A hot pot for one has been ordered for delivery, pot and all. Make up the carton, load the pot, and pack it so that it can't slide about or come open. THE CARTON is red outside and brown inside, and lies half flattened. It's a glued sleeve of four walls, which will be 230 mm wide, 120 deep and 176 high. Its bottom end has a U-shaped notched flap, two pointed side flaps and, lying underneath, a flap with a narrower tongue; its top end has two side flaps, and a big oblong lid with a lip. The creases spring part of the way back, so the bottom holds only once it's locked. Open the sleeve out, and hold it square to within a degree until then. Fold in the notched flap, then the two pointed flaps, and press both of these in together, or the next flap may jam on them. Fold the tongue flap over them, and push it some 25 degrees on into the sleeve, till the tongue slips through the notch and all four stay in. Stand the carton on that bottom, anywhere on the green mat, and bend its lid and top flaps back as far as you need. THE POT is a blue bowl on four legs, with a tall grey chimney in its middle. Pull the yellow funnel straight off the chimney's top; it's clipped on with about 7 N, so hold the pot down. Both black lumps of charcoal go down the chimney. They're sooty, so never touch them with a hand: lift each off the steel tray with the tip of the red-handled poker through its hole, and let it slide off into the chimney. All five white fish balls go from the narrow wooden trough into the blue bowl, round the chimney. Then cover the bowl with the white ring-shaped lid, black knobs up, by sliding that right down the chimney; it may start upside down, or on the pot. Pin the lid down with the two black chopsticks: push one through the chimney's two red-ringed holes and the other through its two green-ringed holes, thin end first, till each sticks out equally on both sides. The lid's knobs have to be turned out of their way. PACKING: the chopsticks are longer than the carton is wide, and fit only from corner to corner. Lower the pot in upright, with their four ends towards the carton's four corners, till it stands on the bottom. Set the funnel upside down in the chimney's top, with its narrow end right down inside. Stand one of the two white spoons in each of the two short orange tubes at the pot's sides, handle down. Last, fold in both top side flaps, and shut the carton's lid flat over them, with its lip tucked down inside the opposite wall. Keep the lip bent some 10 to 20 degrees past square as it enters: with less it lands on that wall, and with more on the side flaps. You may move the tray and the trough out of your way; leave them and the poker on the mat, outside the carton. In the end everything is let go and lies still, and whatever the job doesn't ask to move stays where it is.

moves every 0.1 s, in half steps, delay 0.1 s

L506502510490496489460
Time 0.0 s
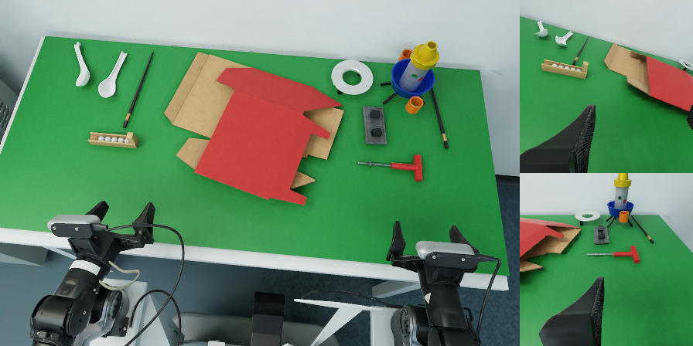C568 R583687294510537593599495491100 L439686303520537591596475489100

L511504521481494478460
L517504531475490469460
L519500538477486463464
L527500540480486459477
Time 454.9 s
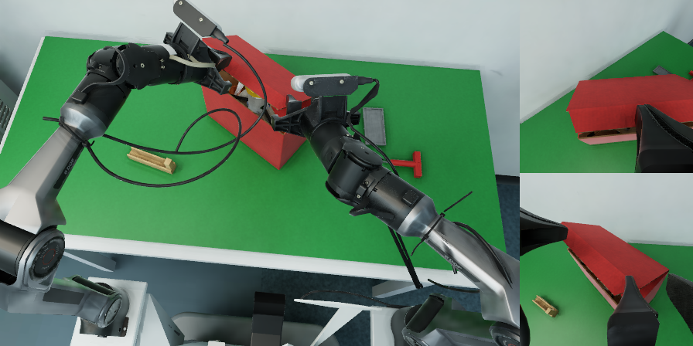C568 R521649341476551582597516518039 L489647361556561556569503428000

R503504488497494528500 L537490541
R502508486498492532500 L543496549
R502512486498492539500 L550512555
R499512487497494541500 L546526552
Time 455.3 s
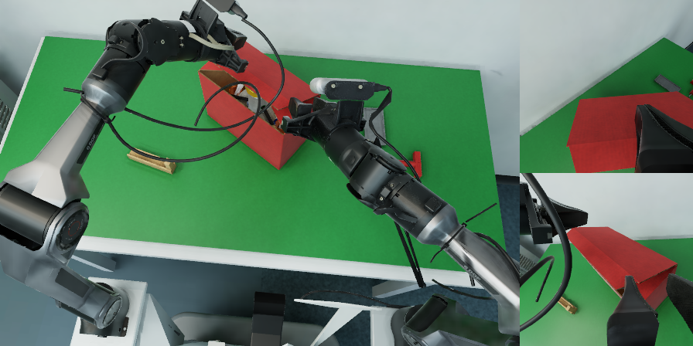C568 R521649339464547580592533521039 L496644369556561556569502428000

R498510491500496531500 L531530537496498499500
R498512491500494533500 L518522519
R499514489500492537500 L508508510
R501516490503492542500 L504498507
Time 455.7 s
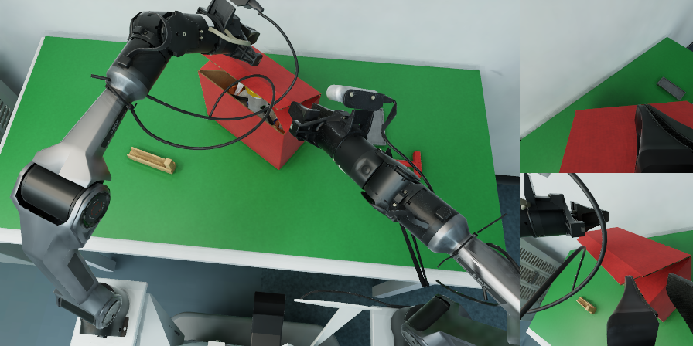C568 R521650337454540579583550523039 L501648374556562555569501428000

R499516489502492546500 L502498507
R499516489502490546500 L502500507
R499514489502488546500 L503502505
R498514491499484543500 L502502507
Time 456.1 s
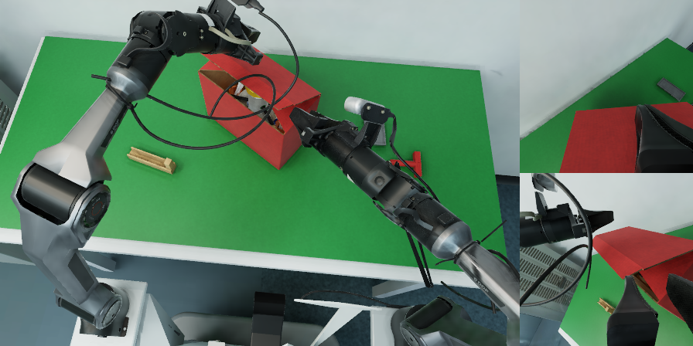C568 R521652336442526577567569527039 L501648374556562555570501428000

R496518493496480540500 L502502507
R493524496492474537500 L503502505
R490526497489472534500 L503502505
R488524499488472530500 L503502505
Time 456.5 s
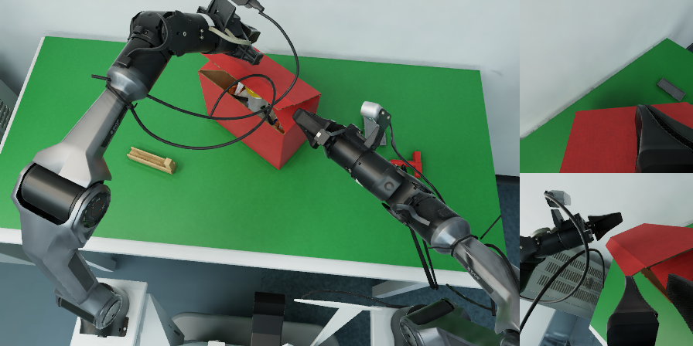C568 R521653336431512571547582532039 L501648374556562555570501428000

R485524500487472527500 L500502506
R487522501488476524500 L500502506
R492514500492484514500 L501502504
R498504499498492508500 L501500504
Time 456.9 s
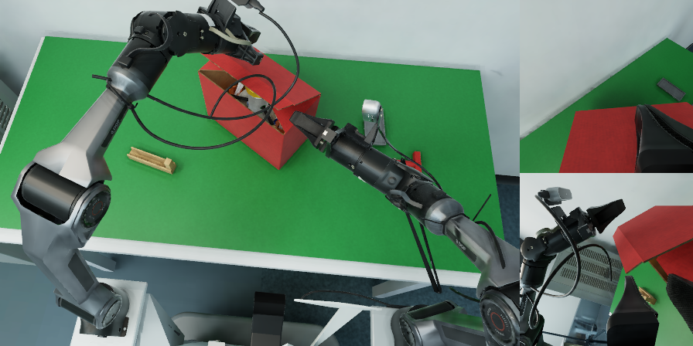C568 R519656336421506561530590532039 L501648374556562555570501428000

L501500504
L501500504
R501504502 L501500504
R501504502 L501500504
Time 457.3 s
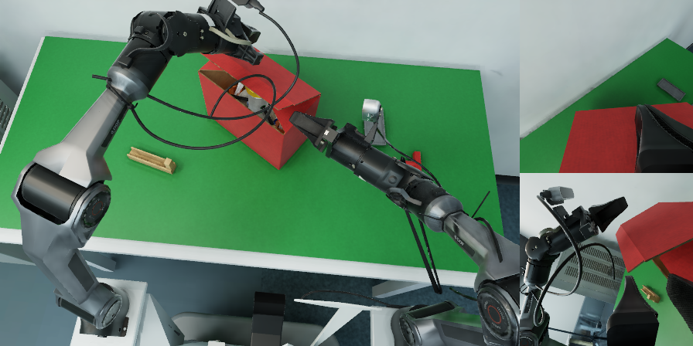C568 R519656336419504559528591532039 L501648374556562555570501428000

L501500504
hold
hold
hold
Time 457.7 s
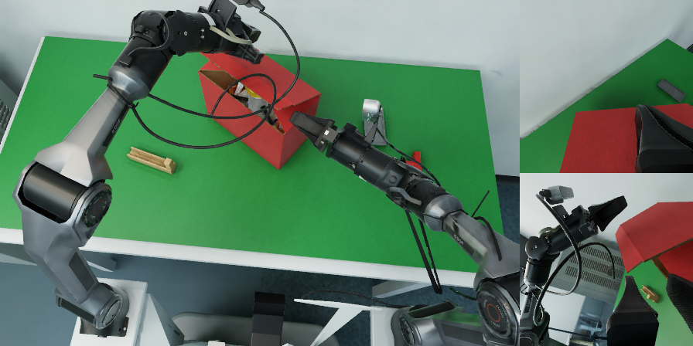C568 R519656336419504559528591532039 L501648374556562555570501428000

hold
hold
hold
hold
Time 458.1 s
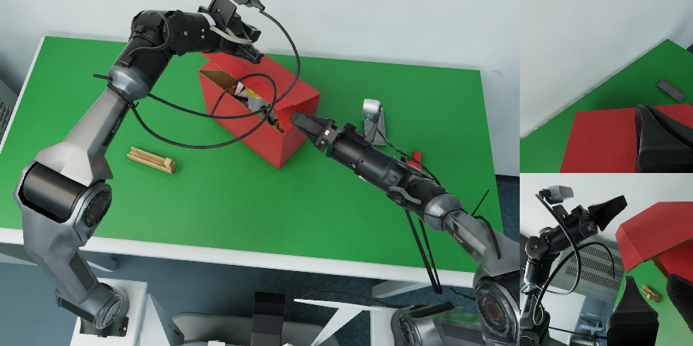C568 R519657336419504559527591532039 L501648375556562555570501428000

R488496505487500509490
R479492511476500521490
R465492522476500521495
R456496532479502515500
